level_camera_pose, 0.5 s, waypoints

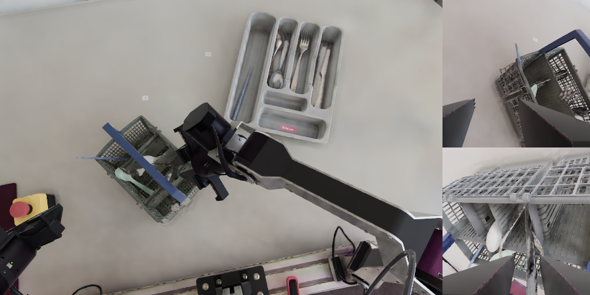R -87 599 116, -63 78 -1, 50 40 -77, 22. L -320 544 22, 5 75 66, 88 -35 33, 39. Camera 762, 0 96 26, 100 0 0
R478650279437578499550540423022 L420636255505575566588465533039

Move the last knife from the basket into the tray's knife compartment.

R477653279438578499550539423023 L420636255505575566588465533040
